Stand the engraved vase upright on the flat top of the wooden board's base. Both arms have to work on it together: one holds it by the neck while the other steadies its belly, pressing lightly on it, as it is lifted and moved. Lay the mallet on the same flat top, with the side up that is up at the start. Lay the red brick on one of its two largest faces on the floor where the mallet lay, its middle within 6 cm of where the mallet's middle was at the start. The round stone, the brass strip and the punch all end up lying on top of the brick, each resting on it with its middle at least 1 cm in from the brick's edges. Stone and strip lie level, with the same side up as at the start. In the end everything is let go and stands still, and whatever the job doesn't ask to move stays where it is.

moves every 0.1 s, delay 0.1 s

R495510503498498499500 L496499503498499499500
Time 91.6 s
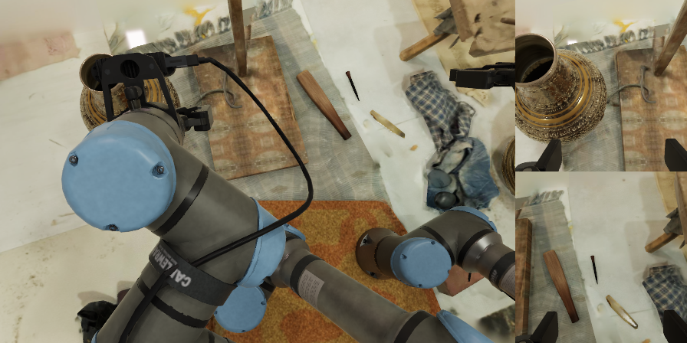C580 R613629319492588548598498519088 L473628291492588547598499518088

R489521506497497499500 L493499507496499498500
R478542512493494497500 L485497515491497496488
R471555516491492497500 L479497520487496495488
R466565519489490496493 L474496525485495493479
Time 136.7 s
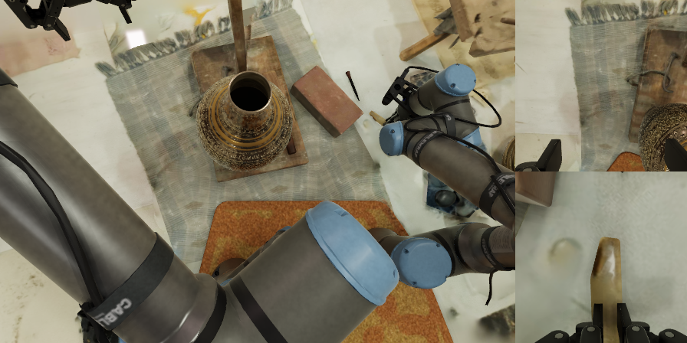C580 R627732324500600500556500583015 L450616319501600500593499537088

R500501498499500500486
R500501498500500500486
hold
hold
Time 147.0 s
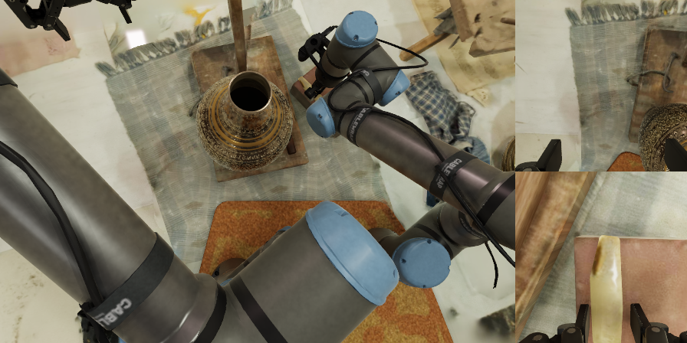C580 R564717341500600500572500569038 L450616319501600500593499537088

R504470503500508500500
R509479506500520500500
R513492508501529500500
R516501510501536500500
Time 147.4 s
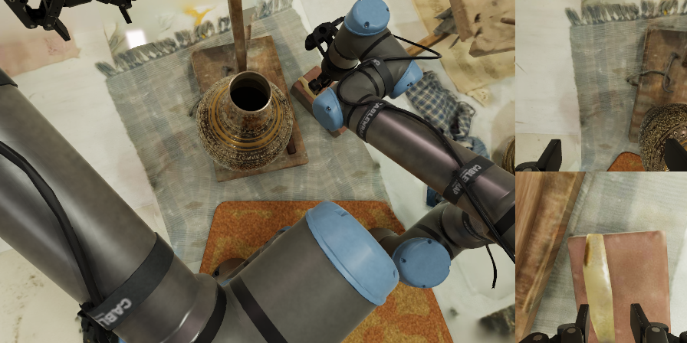C580 R566709342501600500582500557038 L450616319501600500593499537088

R517503510500536500500
R518504510500536500500
R517503511500536501500
R516503511501537500500
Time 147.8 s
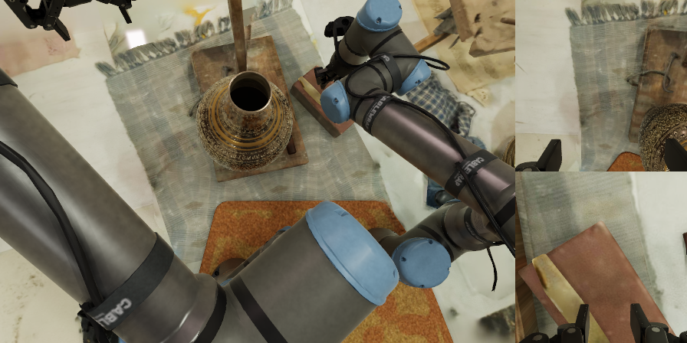C580 R572710346500600500599500514038 L450616319501600500593499537088

R517504510500537500500
R517503511500537500495
R518503511500536501495
R516503511500536500495
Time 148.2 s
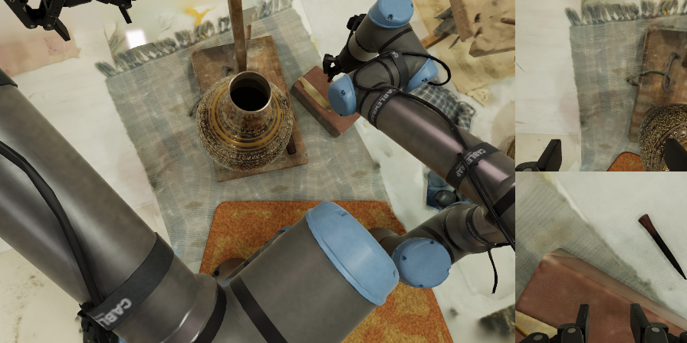C580 R579711349500600500594500467036 L450616319501600500593499537088

R516503510500536500500
R513502508500528500500
R510501506501520500500
R504500503500509500500
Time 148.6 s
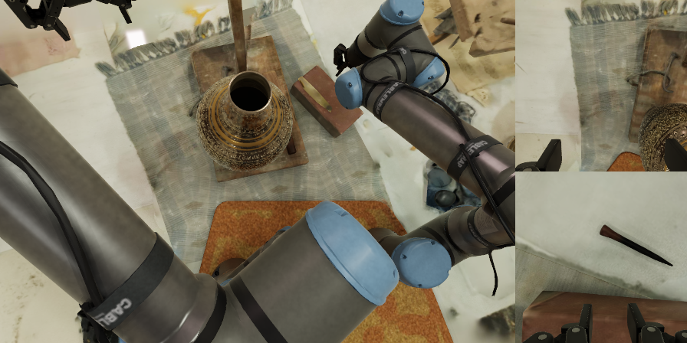C580 R584713352500600500574500432033 L450616319501600500593499537088

R502500502500504500500
hold
hold
hold
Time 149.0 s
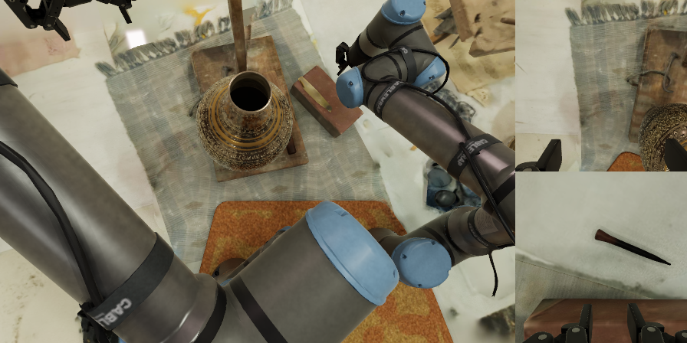C580 R585713353500600500570500428033 L450616319501600500593499537088

R502500502500494500500
R504500502500489500500
R509501503500477500500
R513502504500470500500
R516503505500464500500
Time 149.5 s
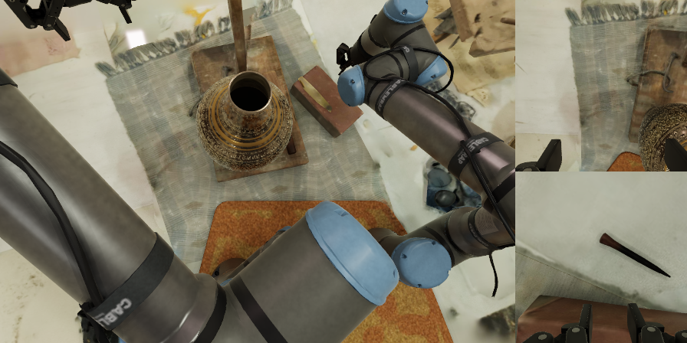C580 R587713354500600500582500443033 L450616319501600500593499537088

R516503505500464500500
R516503505500464500500
R516503505500464500500
R516503505500464500500
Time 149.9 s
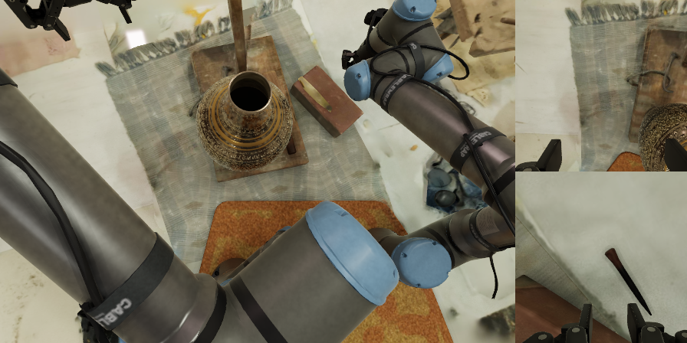C580 R593714356500600500599500486033 L450616319501600500593499537088

R516503505500464500500
R513511504500469500500
R511519503500475500500
R506532502500487500500
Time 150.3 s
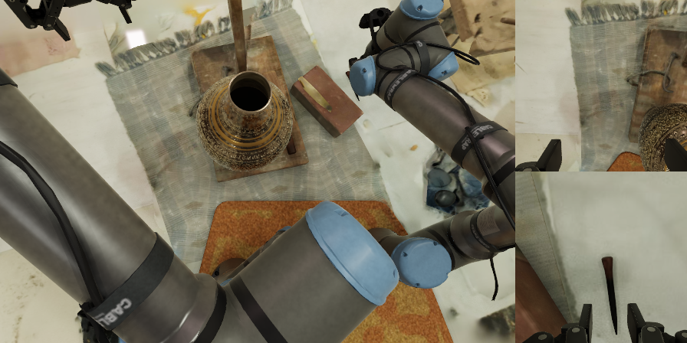C580 R598717358500600500596500528033 L450616319501600500593499537088

R503539500500495500500
R500536499
R500527499
R500515500
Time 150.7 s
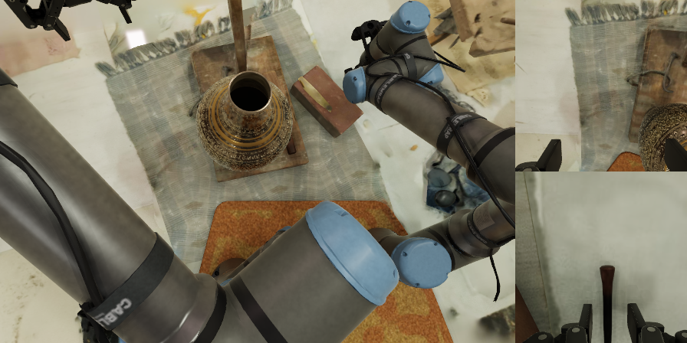C580 R599729358500600500593500536033 L450616319501600500593499537088

R500509499
R500503499500500500468
R500502499500500500468
R500501500500500500468
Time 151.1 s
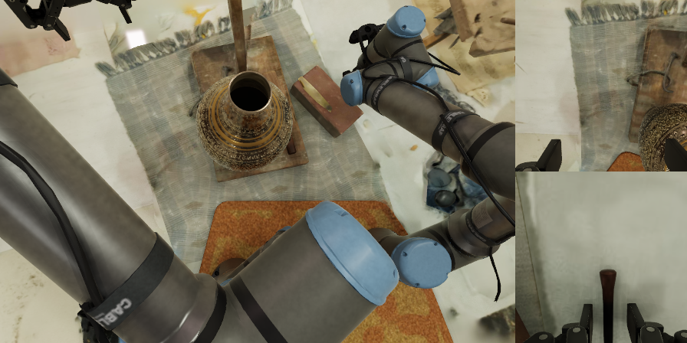C580 R599732358500600500593500536025 L450616319501600500593499537088

R500501499499500500484
R500501499499500500493
R500501499499500499493
R500501499500500499493
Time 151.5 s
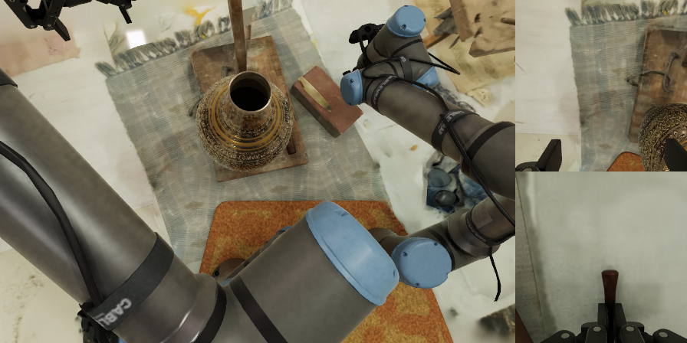C580 R599732358500600500593500536008 L450616319501600500593499537088

hold
hold
hold
hold
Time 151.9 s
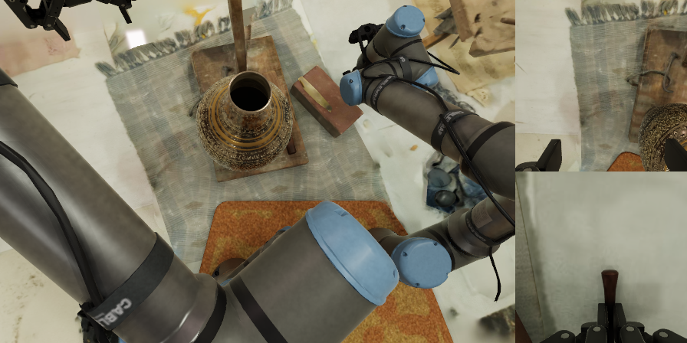C580 R599732358500600500593500536008 L450616319501600500593499537088

R500493499
R500484499
R500466499
R500453500
R493450499500497500493
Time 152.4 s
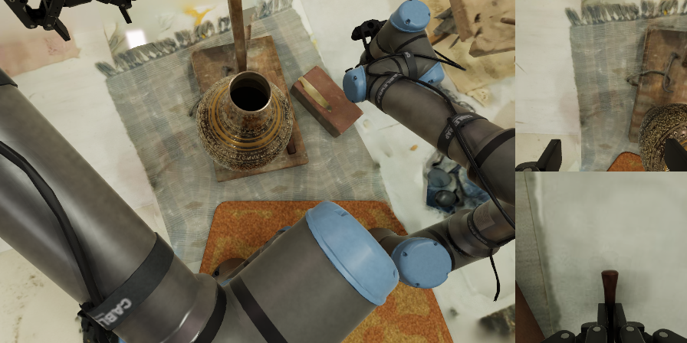C580 R599725358501600500593500536008 L450616319501600500593499537088

R486455498500494500493
R469468494500489500493
R458476491500485501493
R442488486500479501493
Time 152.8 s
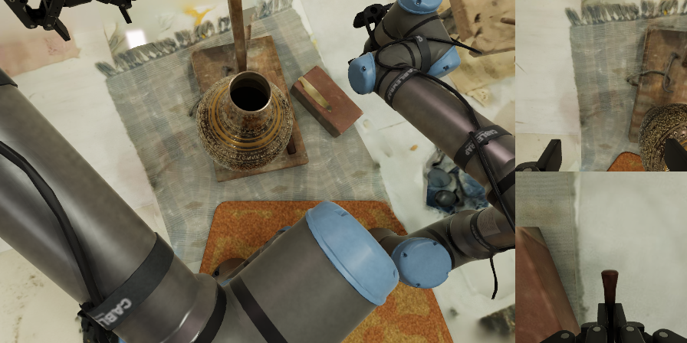C580 R592711356500600500590500544008 L450616319501600500593499537088

R435494485500476500493
R445507487500480500493
R461517491500486500493
R483522496500493500493
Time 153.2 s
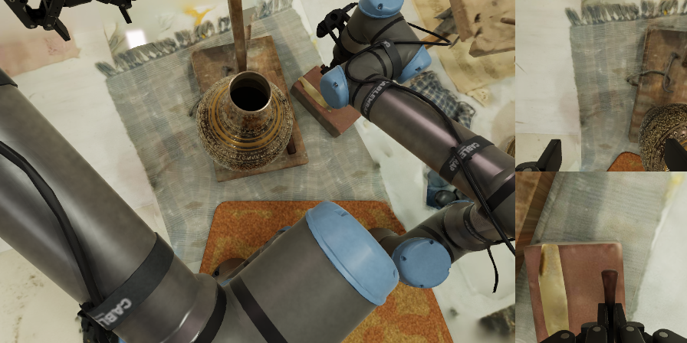C580 R572710351500600500575500566008 L450616319501600500593499537088

R492522497500497500493
R501514499
R500508499
R500503499500500500519
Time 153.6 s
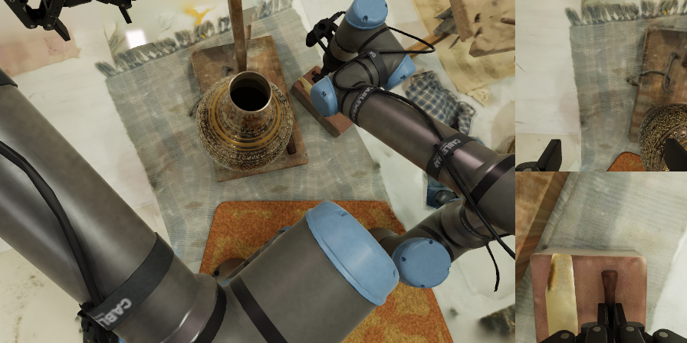C580 R569716351500600500572500569008 L450616319501600500593499537088

R500503499500500500519
R500502499500500500519
R500501500500500500509
hold
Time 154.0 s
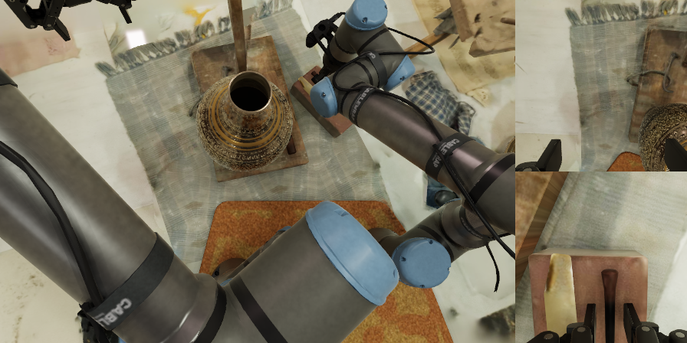C580 R569717351500600500572500569027 L450616319501600500593499537088

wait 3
R500492499
R500483499
R507473493500505500500
R514469488500510500500
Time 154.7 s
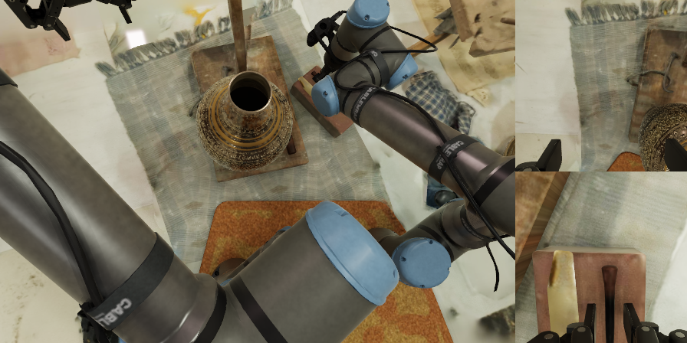C580 R569714350500600500573500569027 L450616319501600500593499537088

R531478471500523500507
R543489460500532500507
R552496451500538500512
R552496452500538500505
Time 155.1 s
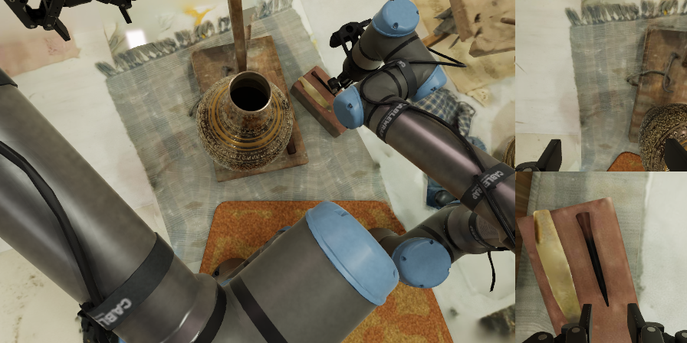C580 R581707339500600500590500544034 L450616319501600500593499537088

R552497452500538500510
R552497452500538500505
R552497452501538500510
R553497451500539500505
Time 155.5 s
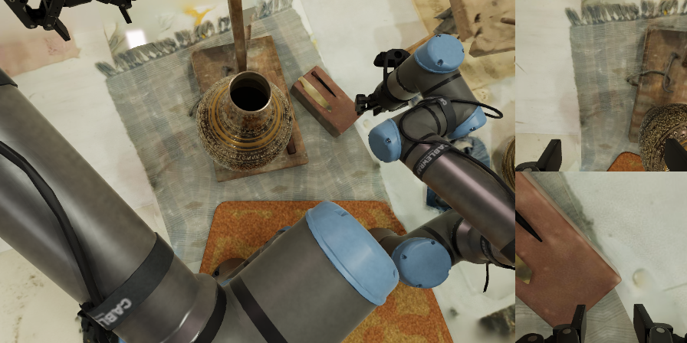C580 R600706322500600500600500496044 L450616319501600500593499537088

R553497451500539500511
R553497451500538500506
R552498451500538500510
R552498451500538500505
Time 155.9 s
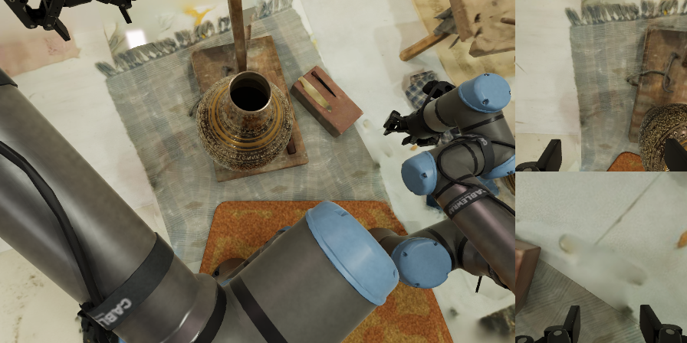C580 R620705304500600500586500449054 L450616319501600500593499537088

R552498451500539500510
R552497451500538500505
R552498451500538500510
R553498451500538500505
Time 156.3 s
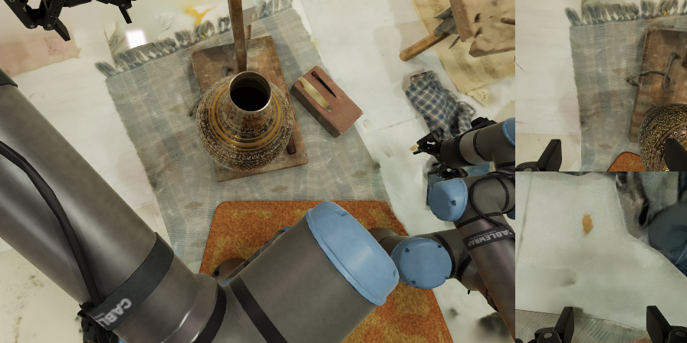C580 R639704286500600500551500414064 L450616319501600500593499537088

R552498451500538500510
R552498451500538500506
R540498461500530500507
R529499471500522500500
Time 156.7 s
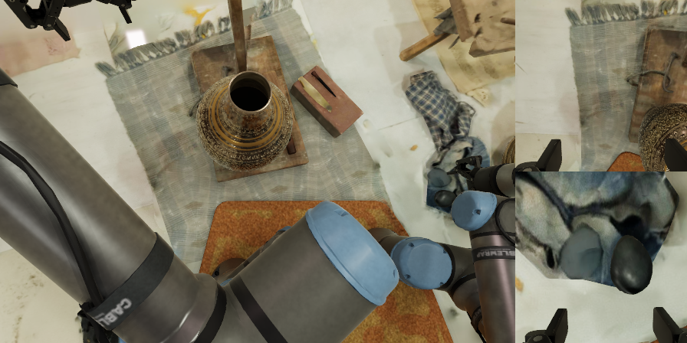C580 R658704268500600500506500400074 L450616319501600500593499537088

R513499487499510500500
R506499495500504500500
hold
hold
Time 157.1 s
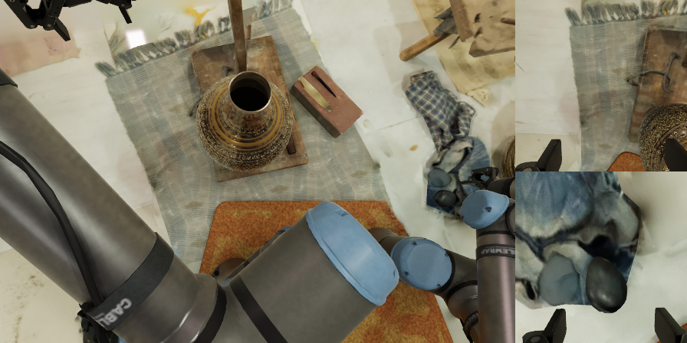C580 R664703263500600500492500400076 L450616319501600500593499537088

hold
hold
R500506500
R500513500500499500500
R499527500500497500500
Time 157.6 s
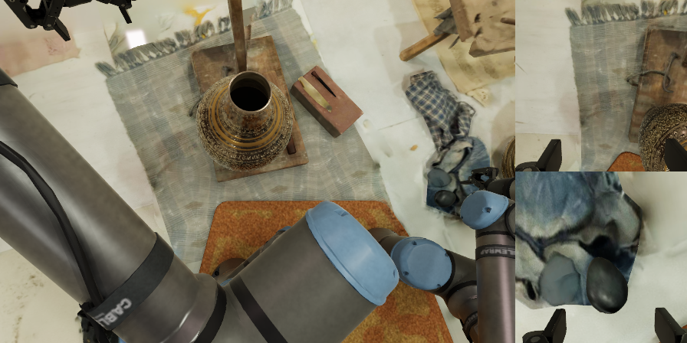C580 R664705263500600500492500400076 L450616319501600500593499537088

R499537501499496500500
R499541501499496500500
R499537501
R499527500
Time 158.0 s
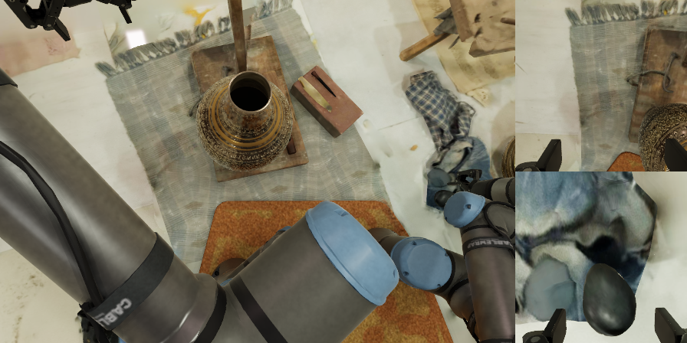C580 R663717264500600500497500400076 L450616319501600500593499537088

R500520500
R500511500
R500507500
R500503500500500500460
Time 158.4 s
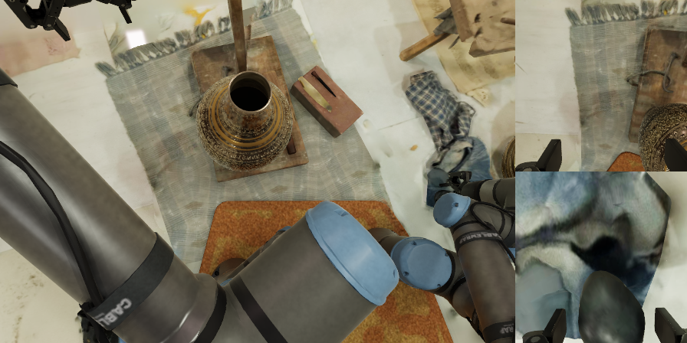C580 R663724264500600500497500400076 L450616319501600500593499537088

R500502500500500500460
R500501500500500500460
R500500500500500500460
R500500500500500500460
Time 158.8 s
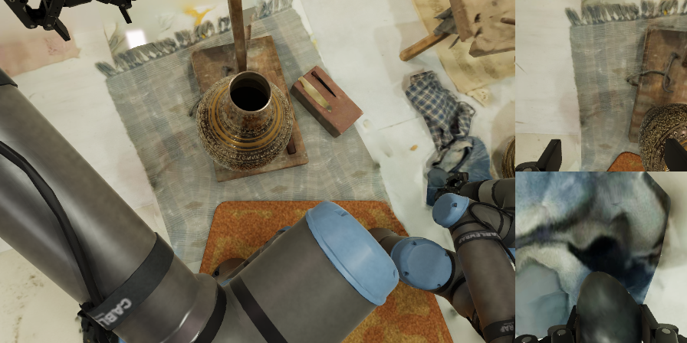C580 R663725264500600500497500400050 L450616319501600500593499537088

R500500500500500500460
R500500500500500500460
hold
R500492500
R500484500
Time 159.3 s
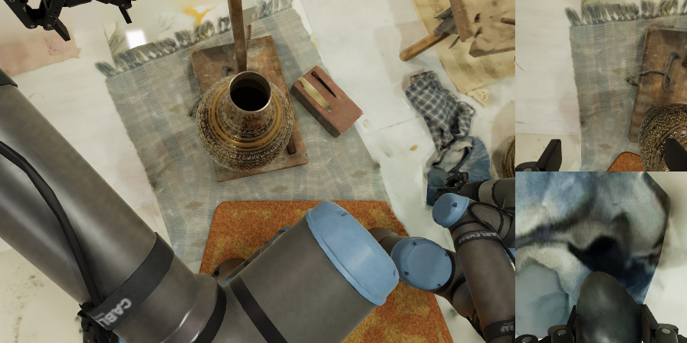C580 R663725263500600500497500400050 L450616319501600500593499537088

R500467501
R500456502
R492454509501497500490
R484462514500495500490
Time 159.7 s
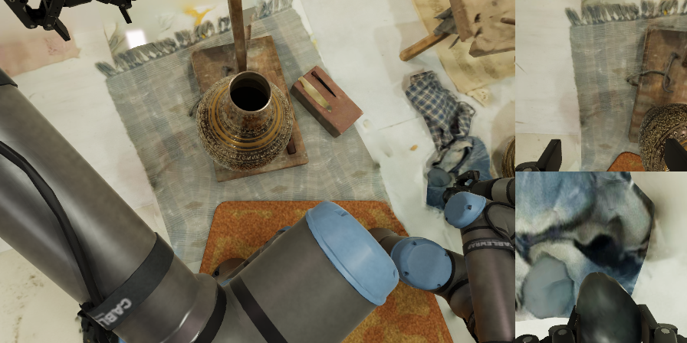C580 R663713264500600500497500400049 L450616319501600500593499537088

R468476526500490500490
R459485534500488500490
R449494542501485500490
R447497544500485500490
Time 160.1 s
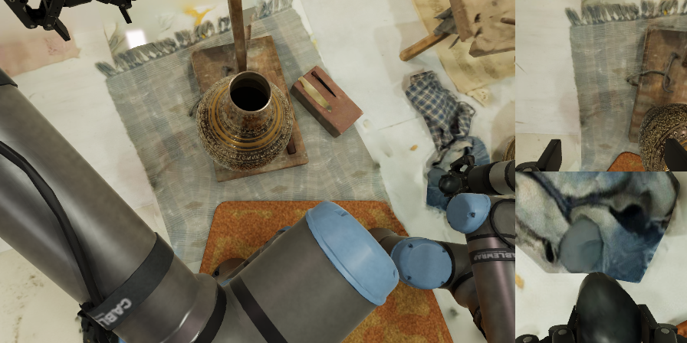C580 R651705273500600500510500400049 L450616319501600500593499537088

R445499546500484500490
R445499546500484500490
R444499546501483500490
R444499546500483500490
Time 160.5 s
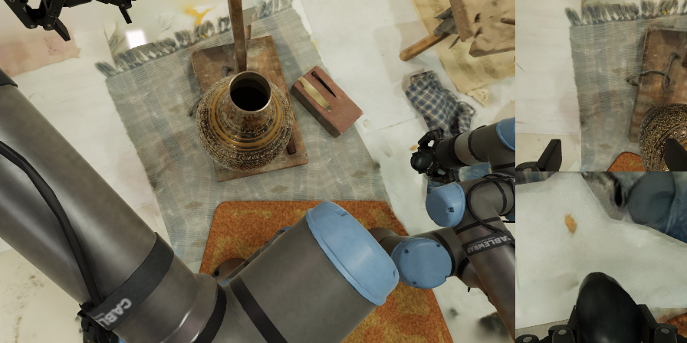C580 R631704289500600500530500405049 L450616319501600500593499537088

R444499546500483500490
R444499546500484500490
R444499546501484500490
R444500546500484500490
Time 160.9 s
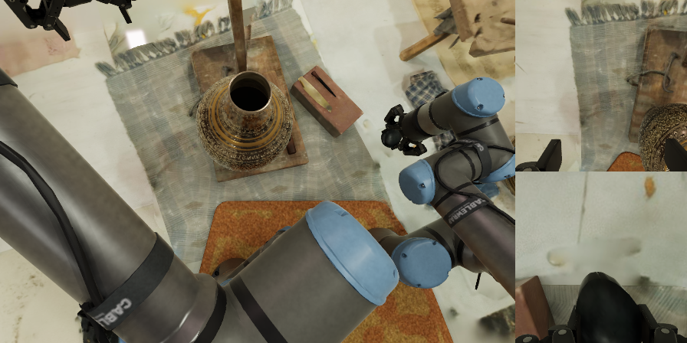C580 R610704306500600500549500413049 L450616319501600500593499537088

R445500545500484500490
R446501544500484500490
R460511532501488500490
R475521521500493500490
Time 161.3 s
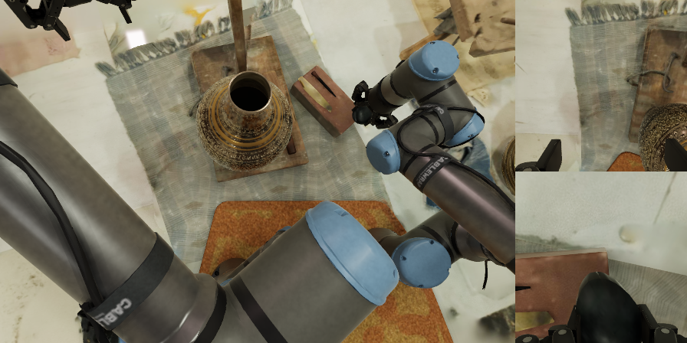C580 R591705322500600500566500424049 L450616319501600500593499537088

R491525508
R496522503
R499513500
R499507500
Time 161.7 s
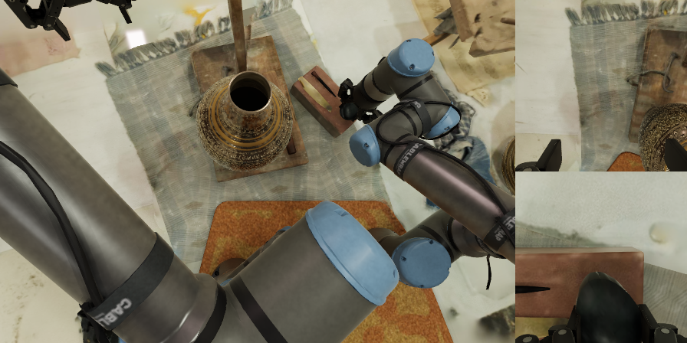C580 R586713325500600500568500427049 L450616319501600500593499537088

R499502500500500500522
R499502500500500500522
R500502500500500500522
R500501500500500500516
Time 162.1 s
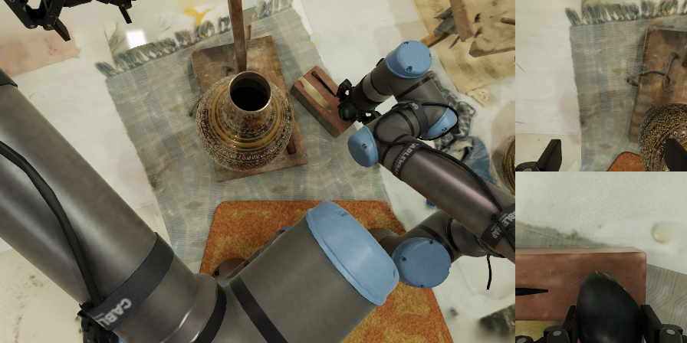C580 R586714325500600500568500427061 L450616319501600500593499537088

hold
hold
hold
R500491500
R500483500
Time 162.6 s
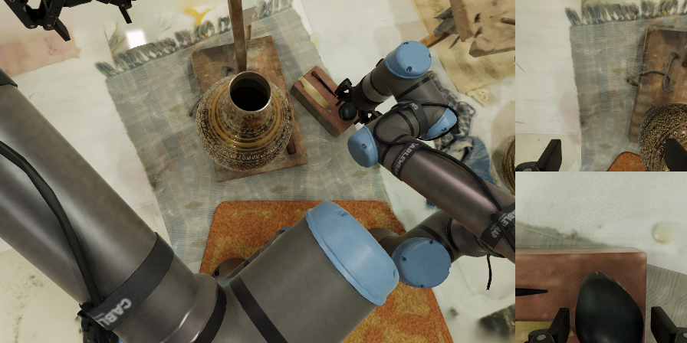C580 R586714325500600500568500427071 L450616319501600500593499537088

R499464501
R498452502
R496438504501500500513
R495436505501499500513
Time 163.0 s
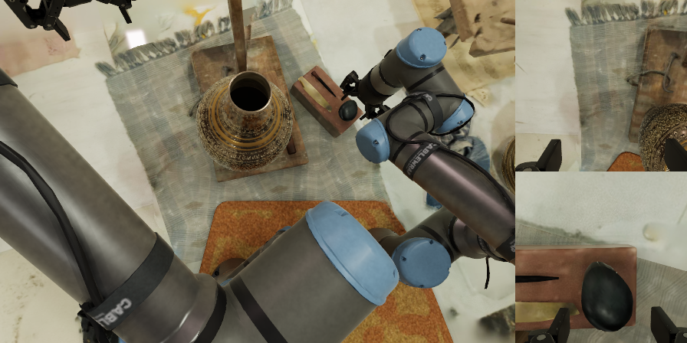C580 R586701326500600499568500427071 L450616319501600500593499537088

R495447505500499500517
R496461504500500500505
R498481502
R499491501
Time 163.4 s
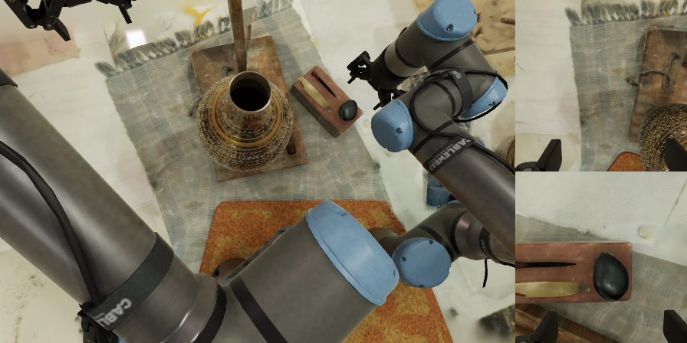C580 R585683327500600500569500427088 L450616319501600500593499537088

hold
hold
hold
hold
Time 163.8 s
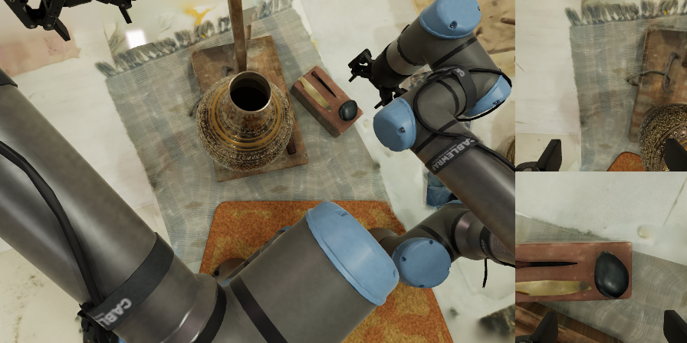C580 R585682327500600500569500427088 L450616319501600500593499537088

hold
hold
hold
hold
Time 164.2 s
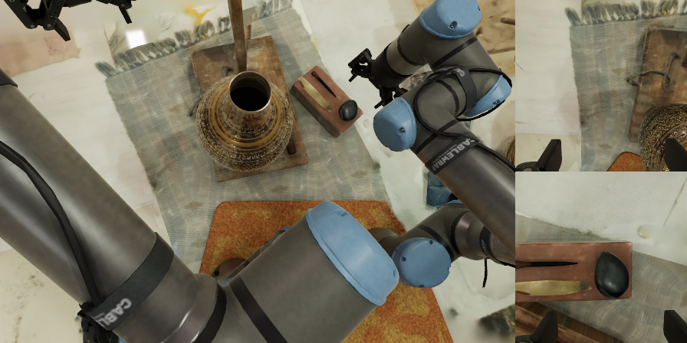C580 R584682327500600500569500427088 L450616319501600500593499537088

hold
hold
hold
hold
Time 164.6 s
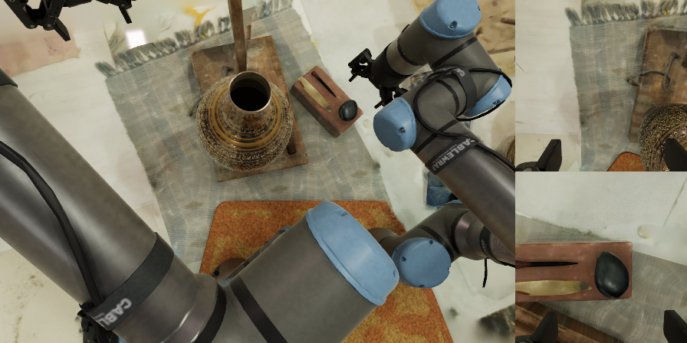C580 R584682327500600500569500427088 L450616319501600500593499537088

done
